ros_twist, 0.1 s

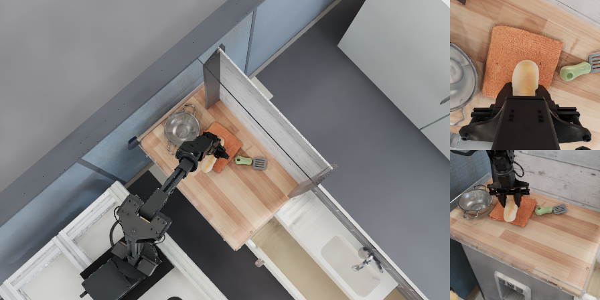R 322 87 48, 11 -6 -99, 40 -91 10, 28. Camera 201 -87 1411, 11 11 -99, 76 -65 1

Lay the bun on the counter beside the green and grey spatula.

twist: {linear: {x: 0.032, y: 0.024, z: 0.009}, angular: {x: -0.22, y: -0.21, z: 0.67}}
gripper: {position: 0.000}
